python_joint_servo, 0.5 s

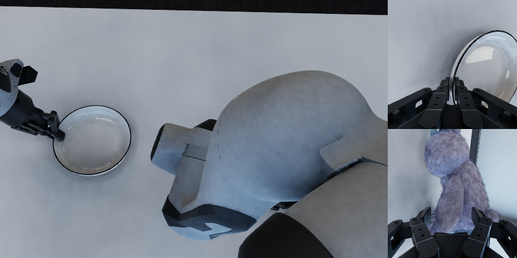R joints 38 17 -1 -141 -45 100 20, 329 -215 114, -6 -91 -42, 10 -42 90, 65. L joints 18 19 4 -137 -41 140 10, 431 357 35, 1 -43 -90, 4 -90 43, 8. Camera 67 -24 880, 45 7 -89, 15 -99 0
right.servo_j([0.658, 0.296, -0.024, -2.461, -0.782, 1.750, 0.357])
right.gripper.move(0.065)
left.servo_j([0.316, 0.337, 0.067, -2.400, -0.723, 2.436, 0.175])
left.gripper.move(0.008)

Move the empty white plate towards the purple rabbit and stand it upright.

right.servo_j([0.616, -0.051, -0.031, -2.537, -0.623, 1.855, 0.142])
right.gripper.move(0.072)
left.servo_j([0.209, 0.141, 0.020, -2.550, -0.682, 2.419, 0.105])
left.gripper.move(0.000)
